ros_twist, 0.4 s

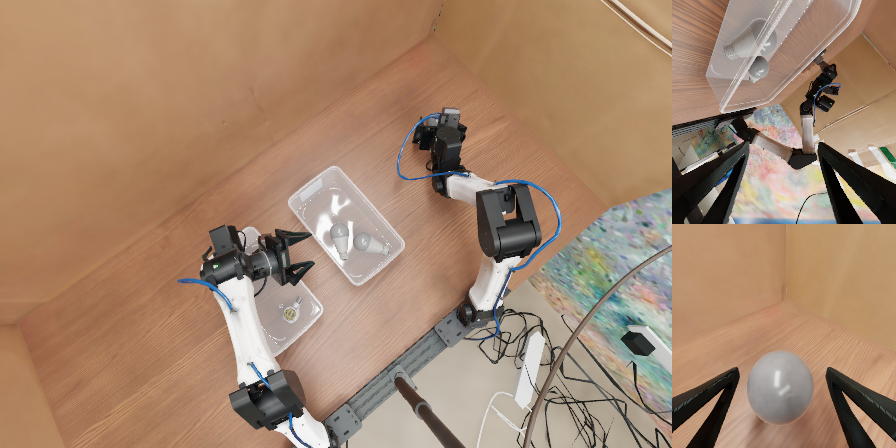R 474 -532 104, 68 -63 -37, -68 -74 1, 92. L 381 -3 220, -22 -88 -42, 68 -45 58, 72. Camera 228 24 1026, 20 -14 -97, -61 -79 -1

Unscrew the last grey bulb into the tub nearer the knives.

right_twist: {linear: {x: 0.000, y: 0.000, z: 0.000}, angular: {x: 0.00, y: 0.00, z: 0.00}}
right_gripper: {position: 0.030}
left_twist: {linear: {x: 0.000, y: 0.000, z: 0.000}, angular: {x: 0.01, y: 0.00, z: 0.00}}
left_gripper: {position: 0.073}
